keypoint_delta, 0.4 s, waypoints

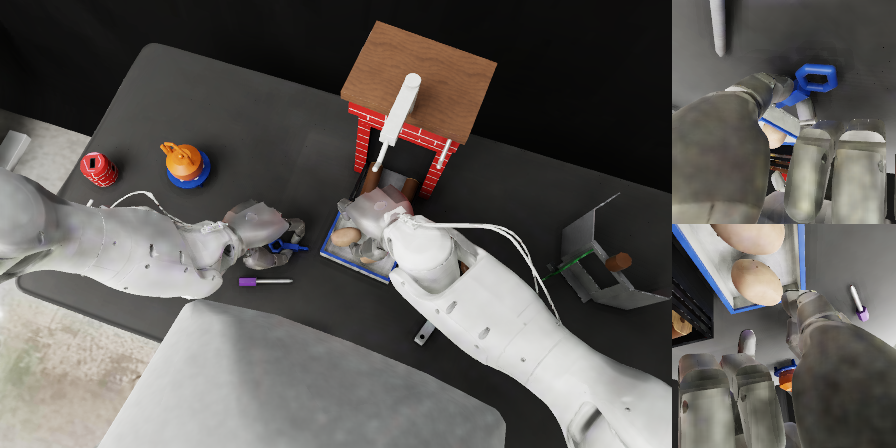R 31 801 254, -18 98 7, 18 10 -98, 41, tips -49 -73 198, -47 -121 197, -22 -78 96, -3 -81 91, 17 -87 82. L -83 864 241, 33 94 -8, 36 -5 93, 9, tips -37 93 189, -37 111 190, -17 82 97, 2 84 90, 22 86 82. Camera 875, 0 95 32, 100 0 0

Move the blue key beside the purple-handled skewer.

R500499500499500504501501495t500500500i501501500m500500500l500500500 L499500500506500517493502483
